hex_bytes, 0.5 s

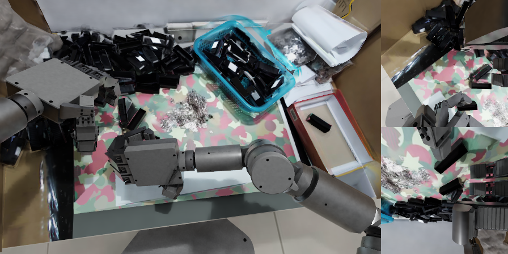R -33 593 168, 1 78 62, 96 17 -23, 46, tips -59 -64 138, -70 -117 137, -46 -135 136, -6 -90 65. L -151 495 192, 4 90 -44, -5 45 89, 121, tips -61 50 146, -92 187 128, -69 212 123, -11 105 33. Camera 655, 12 92 36, 99 -13 0

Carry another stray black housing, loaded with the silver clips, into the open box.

70A8449157FD8007FF9AA8008008008008008008008008008008008008008008008008008000A8800800800800800800800800800800800800
